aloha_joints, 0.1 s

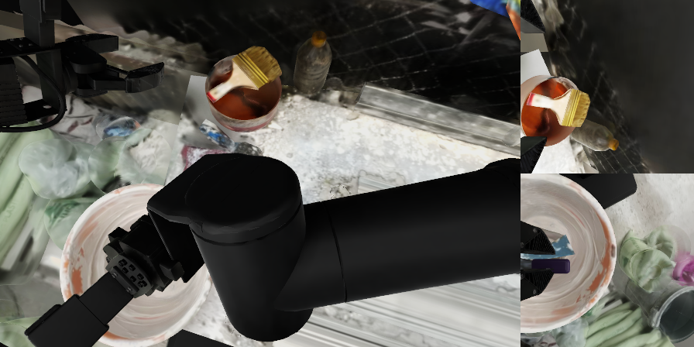R joints -110 -10 88 -125 -53 39 42, 167 211 262, -25 44 -86, 48 83 28, 18. L joints -14 75 5 -119 100 53 16, 521 311 271, 76 -33 -56, -33 -94 10, 108. Camera 208 12 766, 29 8 -95, 27 -96 0
[-0.249, 1.317, 0.080, -2.079, 1.739, 0.926, 0.284, 1.00, -1.924, -0.181, 1.533, -2.180, -0.930, 0.677, 0.729, 0.16]

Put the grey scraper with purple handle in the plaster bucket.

[-0.249, 1.317, 0.080, -2.079, 1.739, 0.926, 0.284, 1.00, -1.876, -0.142, 1.594, -2.175, -0.891, 0.675, 0.679, 0.00]
